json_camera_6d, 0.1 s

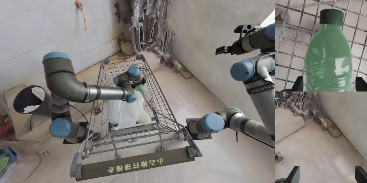R 519 -231 752, 2 -6 100, 100 0 -2, 87. L 9 -44 1134, 12 31 94, 90 -43 3, 83. Camera 1429, -2 -44 -90
{"right": {"position": [0.519, -0.231, 0.752], "rotation": [-0.006, -0.998, -0.058, 1.000, -0.005, -0.018], "gripper": 0.087}, "left": {"position": [0.009, -0.044, 1.134], "rotation": [-0.418, -0.847, 0.328, 0.901, -0.433, 0.030], "gripper": 0.083}}

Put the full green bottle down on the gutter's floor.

{"right": {"position": [0.519, -0.231, 0.752], "rotation": [-0.006, -0.998, -0.058, 1.000, -0.005, -0.018], "gripper": 0.087}, "left": {"position": [0.009, -0.044, 1.134], "rotation": [-0.419, -0.847, 0.328, 0.900, -0.434, 0.028], "gripper": 0.043}}
